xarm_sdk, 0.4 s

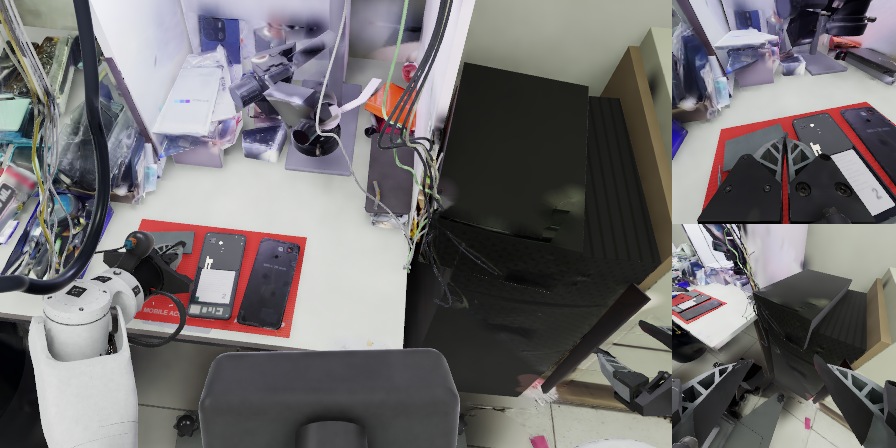R 259 -398 169, 74 33 -58, 40 -92 0, 82. L 478 242 45, 78 -29 -55, -35 -94 -1, 0. Camera -3 1 872, 53 -3 -85, -2 -100 2
right.set_servo_cartesian([259.1, -398.1, 168.7, -179.9, -54.3, 23.6])
right.set_gripper_position(850)
left.set_servo_cartesian([477.8, 242.0, 45.0, -179.2, -56.3, -21.2])
left.set_gripper_position(0)

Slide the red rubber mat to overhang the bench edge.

left.set_servo_cartesian([544.6, 211.2, 31.0, -180.3, -45.6, -7.5])
